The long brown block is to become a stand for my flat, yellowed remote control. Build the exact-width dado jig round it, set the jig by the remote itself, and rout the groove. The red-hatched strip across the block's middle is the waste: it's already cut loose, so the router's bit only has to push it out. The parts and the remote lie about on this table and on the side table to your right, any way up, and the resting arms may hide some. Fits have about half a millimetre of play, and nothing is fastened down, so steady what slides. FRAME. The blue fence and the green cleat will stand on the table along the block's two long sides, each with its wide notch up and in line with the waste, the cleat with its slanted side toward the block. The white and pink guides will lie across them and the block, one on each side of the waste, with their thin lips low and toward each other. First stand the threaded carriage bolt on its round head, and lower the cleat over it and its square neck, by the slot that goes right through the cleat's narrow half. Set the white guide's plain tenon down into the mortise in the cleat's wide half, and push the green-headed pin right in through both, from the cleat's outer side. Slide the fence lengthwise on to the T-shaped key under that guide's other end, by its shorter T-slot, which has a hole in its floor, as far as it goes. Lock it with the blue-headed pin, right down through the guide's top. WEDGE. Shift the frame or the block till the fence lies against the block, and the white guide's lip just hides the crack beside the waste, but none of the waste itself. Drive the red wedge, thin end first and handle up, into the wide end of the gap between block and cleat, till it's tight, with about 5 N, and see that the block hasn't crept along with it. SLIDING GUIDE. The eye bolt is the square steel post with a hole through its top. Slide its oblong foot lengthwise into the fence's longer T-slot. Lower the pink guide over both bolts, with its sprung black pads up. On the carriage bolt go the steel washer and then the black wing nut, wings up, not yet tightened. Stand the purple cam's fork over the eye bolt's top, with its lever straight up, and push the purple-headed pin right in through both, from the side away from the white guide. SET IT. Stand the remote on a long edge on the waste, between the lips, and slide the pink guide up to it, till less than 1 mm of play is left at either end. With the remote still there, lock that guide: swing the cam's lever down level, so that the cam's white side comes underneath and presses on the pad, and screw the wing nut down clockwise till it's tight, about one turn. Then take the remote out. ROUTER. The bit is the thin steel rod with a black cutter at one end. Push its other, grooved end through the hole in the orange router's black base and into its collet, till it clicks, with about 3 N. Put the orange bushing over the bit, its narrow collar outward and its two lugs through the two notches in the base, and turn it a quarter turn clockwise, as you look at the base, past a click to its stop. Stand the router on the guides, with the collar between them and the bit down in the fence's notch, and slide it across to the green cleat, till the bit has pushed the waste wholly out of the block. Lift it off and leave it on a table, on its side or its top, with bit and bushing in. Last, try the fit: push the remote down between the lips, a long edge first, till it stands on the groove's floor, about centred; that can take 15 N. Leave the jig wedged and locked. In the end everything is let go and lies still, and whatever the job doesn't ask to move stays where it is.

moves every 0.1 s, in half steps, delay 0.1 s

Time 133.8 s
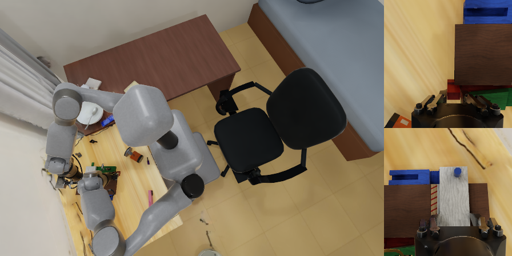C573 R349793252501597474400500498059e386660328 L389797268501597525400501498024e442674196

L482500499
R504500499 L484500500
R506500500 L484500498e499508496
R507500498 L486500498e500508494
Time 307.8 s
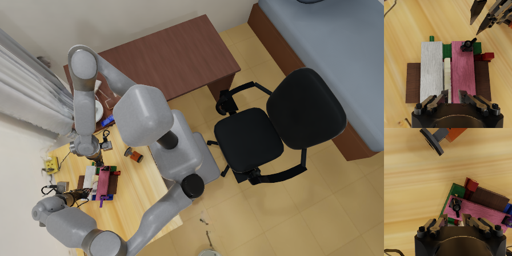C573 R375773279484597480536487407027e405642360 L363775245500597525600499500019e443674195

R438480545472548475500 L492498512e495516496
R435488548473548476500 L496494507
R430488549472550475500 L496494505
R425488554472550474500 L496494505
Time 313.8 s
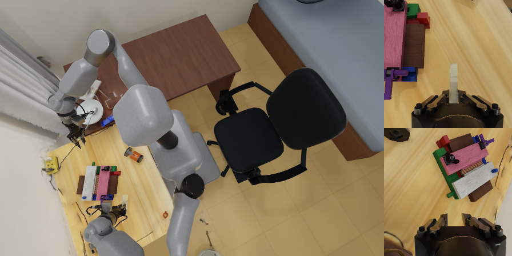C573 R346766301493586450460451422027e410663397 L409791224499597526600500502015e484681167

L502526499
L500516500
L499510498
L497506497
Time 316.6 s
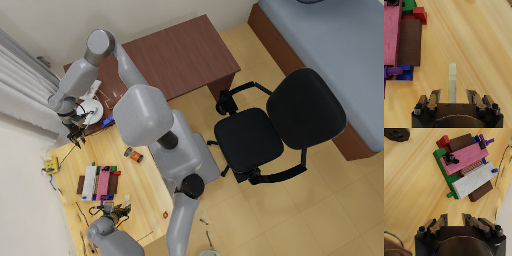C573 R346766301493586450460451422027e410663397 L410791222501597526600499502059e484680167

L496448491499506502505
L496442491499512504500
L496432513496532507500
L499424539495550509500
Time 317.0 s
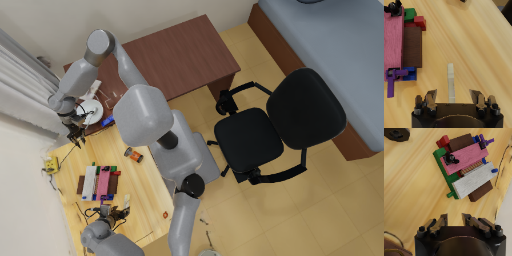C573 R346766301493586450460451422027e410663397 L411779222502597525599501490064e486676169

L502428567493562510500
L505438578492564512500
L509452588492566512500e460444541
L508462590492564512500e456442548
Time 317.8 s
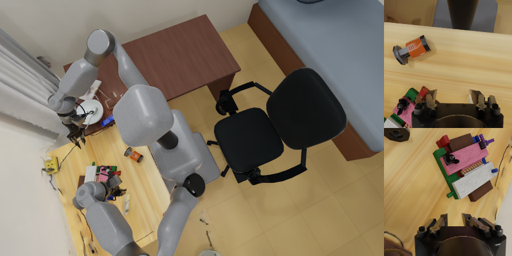C573 R346766301493586450460451422027e410663397 L413762256503599512549509413064e469660184

L512512597493566510500e436472565
L511518594493564510500
L513530595493564509500
L515542596493566509500
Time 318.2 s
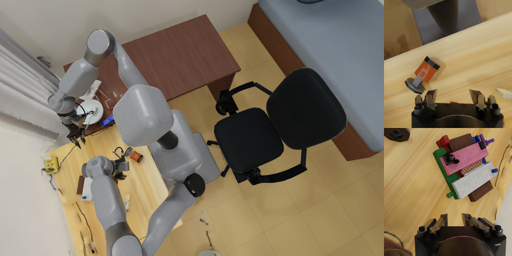C573 R346766301493586450460451422027e410663397 L414765273500600507510507401064e457656195

L516556592495566509500
L515568587495564509500
L514570562495552505500e422564541
L513564541497540503500e436572522
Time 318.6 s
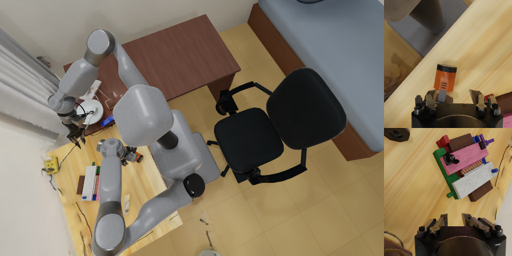C573 R346766301493586450460451422027e410663397 L415778291494600502460499409064e441662208

L506538522500518500500
L509514511
hold
hold
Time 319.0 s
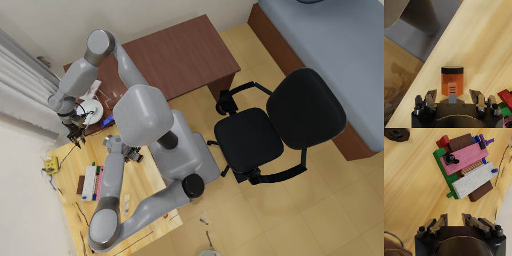C573 R346766301493586450460451422027e410663397 L416783293494600503452499412064e435669210

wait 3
L500520500
L499538502
L502542501
L500536500e481554486
L500534500e482560483
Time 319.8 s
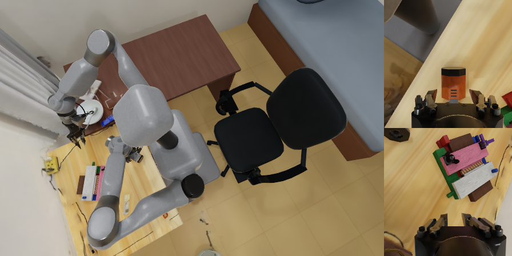C573 R346766301493586450460451422027e410663397 L416789294494600502452499412064e432674211

L503532505
L499530502
L500532500
L500524500e491546487
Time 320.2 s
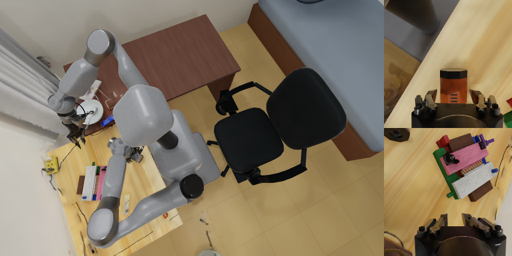C573 R346766301493586450460451422027e410663397 L415795294494600503452499412064e429683209

L500516500e494548484
L501506504
hold
hold
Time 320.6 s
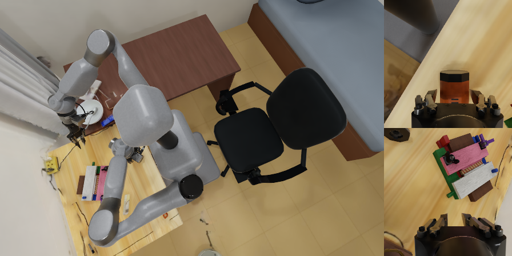C573 R346766301493586450460451422027e410663397 L416799294494600502452499412064e427689208

hold
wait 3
L500500500501500498460
L500500500501500498460
L499500502502500501460
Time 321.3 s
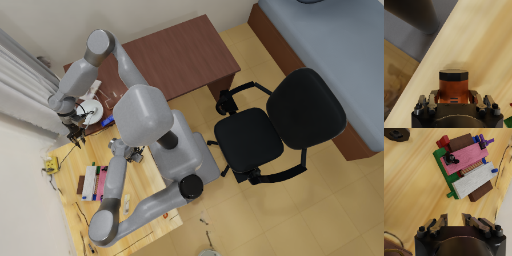C573 R346766301493586450460451422027e410663397 L415798294495600503452500412052e428689208

L501500502502500501460
L504500501500500500460
L504500501500500500460
hold
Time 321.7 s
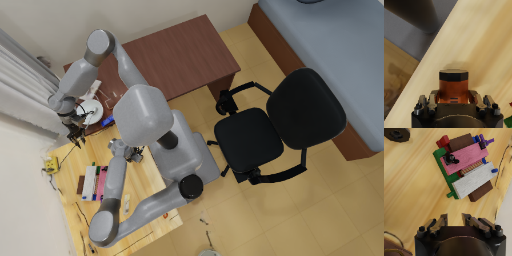C573 R346766301493586450460451422027e410663397 L415798294494600503453500412052e428689207

hold
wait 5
R500500500500500500539 L500488500
R500500500500500500539 L498474501
R500500500500500500528 L492450500504494499490
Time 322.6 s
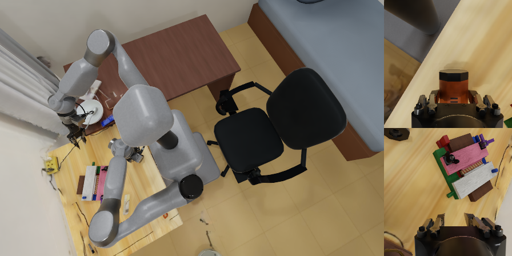C573 R346766301493586450460451422047e410663397 L416797294495600503452500412052e428688207

R500500500500500500510 L489436495507486496490e523482469
L474426482514466487490e539488442
L461422477522452479490
L441432465524444480490
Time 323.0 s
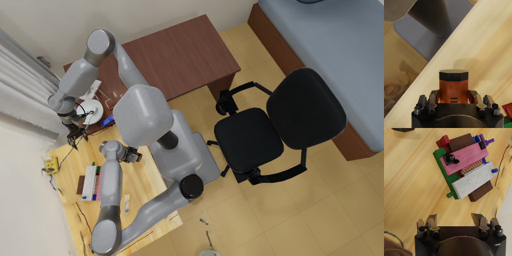C573 R346766301493586450460451422065e410663397 L414783292505599513473514405052e435685198

L442444461527442478490
R526488482498494501500 L445458458527440476490
R553476465495490505500 L445466458525440476490
R578462451491484510500e535514537 L446476456525442476490
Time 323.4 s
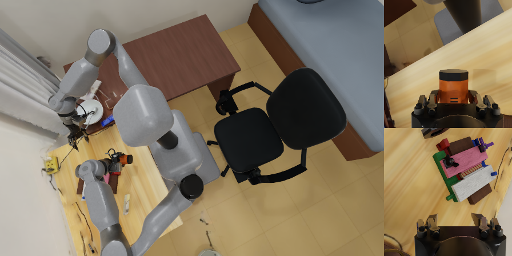C573 R351763298493585448463450422065e413664399 L405773284512593535517533407052e447687185

R592452447488478513500 L444482453525442476490
R599448444483474516500 L444488449526442474490
R596448446483472518500 L443490451526442474490
R596460438483472518500 L438492445526440474490
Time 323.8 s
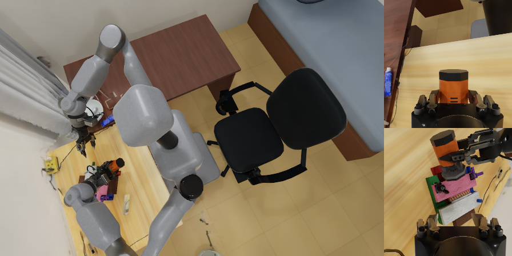C573 R369753288494579438483438423065e419668406 L394769276509582557559541431052e456693176

R593468428483470518500 L435494442526442474490
R564496435487478511500 L441490444520454481490
R535522443492486506500 L447484450514464485490
R514522471497494503500 L468488472508482494490
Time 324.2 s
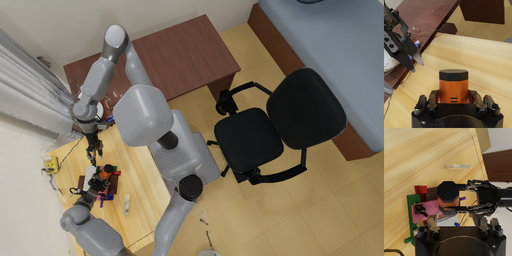C573 R382751274497571430501430429065e419671408 L384767266500572570584538461052e462697171

R508508494 L487496486502494499490
L497498497
L497496497
L497496497
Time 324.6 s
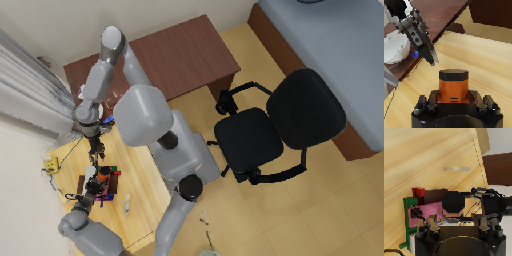C573 R383752273497571430502430429065e416671407 L382767265499571570585538463052e463698171

L496496499
L496498499
L496498499
L496496499
L496496499
L496496499
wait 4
R498514485
R495528472501500498500
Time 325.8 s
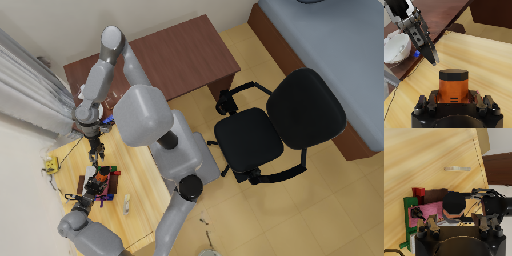C573 R383753273497571430502430429065e416670406 L382766265498571571585538464052e463698171

R498536470
R497532472
R500532471
R500532471
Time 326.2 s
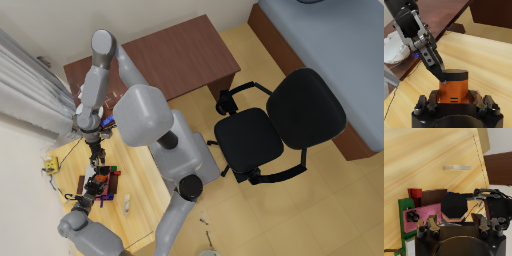C573 R382760266497571430501430429065e407666397 L382766265498571571585538464052e463698171

R499532473
R499532473
R499522481
R501512490
